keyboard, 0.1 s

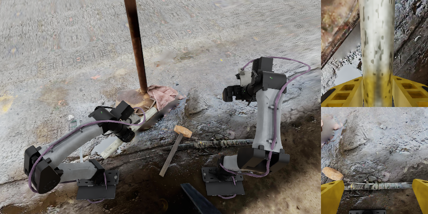R 343 619 466, 0 90 44, 100 -1 2, 94. L -170 773 356, 16 97 19, 76 0 -65, 34. Camera 916, -1 83 56, 100 1 0

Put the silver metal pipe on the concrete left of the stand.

L> a7 r5 w12 q2 x34
